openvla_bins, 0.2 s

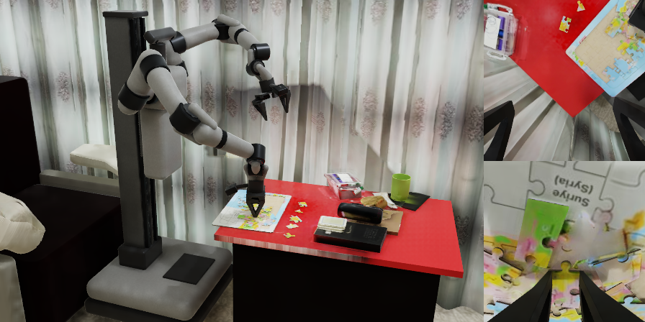R 50 190 1854, -1 94 34, 7 -34 94, 23. L 129 -178 1916, 29 93 21, -87 35 -34, 89. Camera 830, 0 -94 -34

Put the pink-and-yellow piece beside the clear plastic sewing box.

127 119 126 129 128 128 54 128 128 128 128 128 128 253
